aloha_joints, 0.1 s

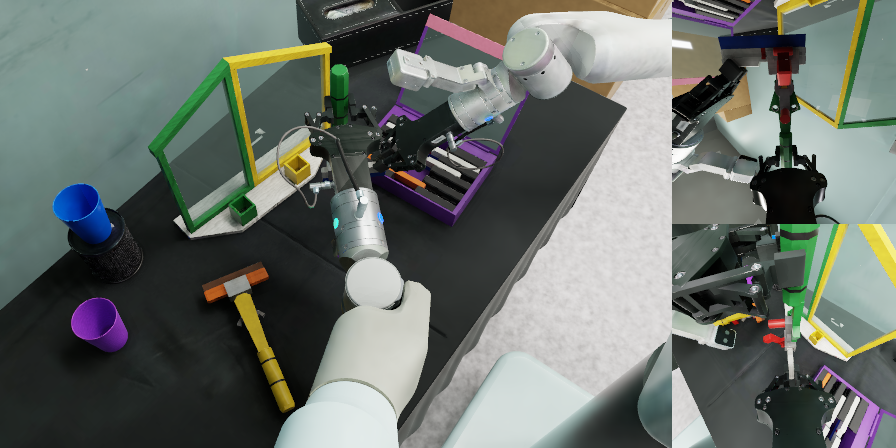R joints 46 44 -57 -106 65 47 -8, 492 -33 153, 52 54 -66, 72 -70 -1, 9. L joints -90 41 125 -101 103 41 -22, 530 19 288, 72 -69 9, 69 73 -1, 22. Camera 213 419 840, 33 -40 -86, -78 -63 0
[-1.565, 0.721, 2.177, -1.768, 1.805, 0.718, -0.379, 0.31, 0.810, 0.765, -1.000, -1.854, 1.130, 0.825, -0.143, 0.13]

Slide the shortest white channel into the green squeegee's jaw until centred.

[-1.565, 0.721, 2.177, -1.767, 1.805, 0.719, -0.379, 0.00, 0.834, 0.725, -1.008, -1.816, 1.127, 0.837, -0.146, 0.00]
